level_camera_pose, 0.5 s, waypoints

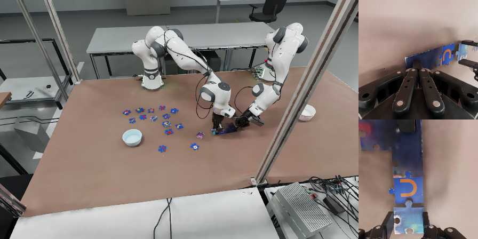R 244 964 931, 0 100 0, 21 0 -98, 44. L 378 971 958, -56 83 -8, -82 -56 -12, 0. Camera 987, 0 68 73, 100 0 0
R561741483500600500521500402044 L594743489444583492418444488000

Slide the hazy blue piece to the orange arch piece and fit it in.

R561742483501600500521500402004 L594744489444582492418443488000
